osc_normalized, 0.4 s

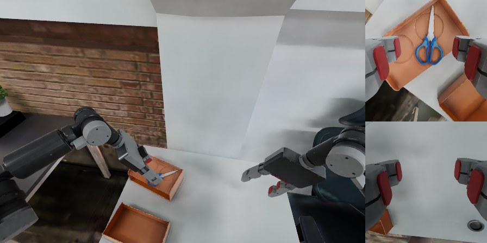R 440 -326 145, 21 20 -96, -42 -87 -28, 106. L 517 128 131, 16 -35 -92, -90 -43 0, 105. Base. Camera 79 -2 845, 73 0 -68, 0 -100 1

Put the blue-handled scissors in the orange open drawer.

[-0.029, -0.117, 0.005, -0.011, 0.013, 0.003, -1.00, -0.034, -0.037, -0.084, -0.001, 0.004, -0.042, -1.00, 0.000, 0.000, -0.005]
